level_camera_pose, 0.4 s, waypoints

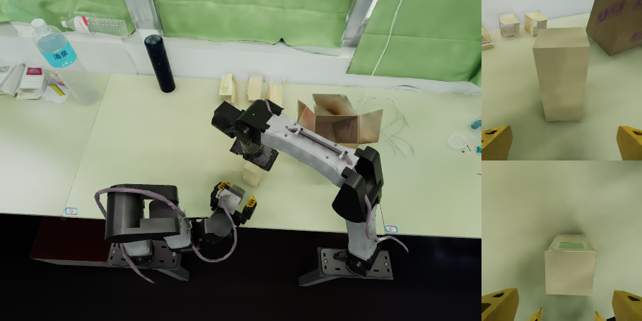R 49 719 384, 10 97 23, 87 3 -50, 65. L 6 809 306, 49 24 84, 86 2 -51, 75. Camera 880, 1 89 46, 100 -1 0
R512680346510597523587503450065 L502702327549524584586502449075

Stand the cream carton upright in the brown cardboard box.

R512685344514597521587498450066 L502702326550524583586502448076
